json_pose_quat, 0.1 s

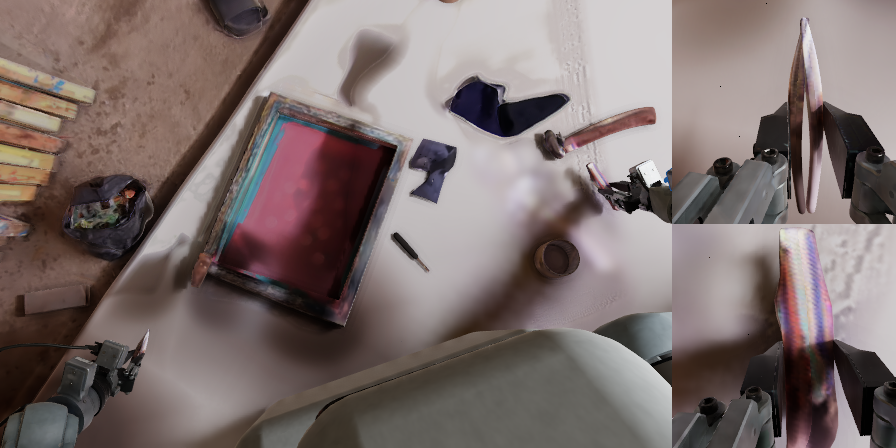R 255 -662 44, 49 9 -87, 19 -98 1, 29. L 233 427 96, 32 -23 -92, -60 -80 0, 18. Camera 129 35 1206, 21 -7 -98, -32 -95 0
{"right": {"position": [0.255, -0.662, 0.044], "rotation": [0.022, -0.962, -0.094, -0.256], "gripper": 0.029}, "left": {"position": [0.233, 0.427, 0.096], "rotation": [0.062, 0.929, -0.310, 0.192], "gripper": 0.018}}

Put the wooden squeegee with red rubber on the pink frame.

{"right": {"position": [0.263, -0.648, 0.070], "rotation": [0.024, -0.960, -0.103, -0.260], "gripper": 0.000}, "left": {"position": [0.248, 0.403, 0.097], "rotation": [0.065, 0.927, -0.312, 0.198], "gripper": 0.000}}
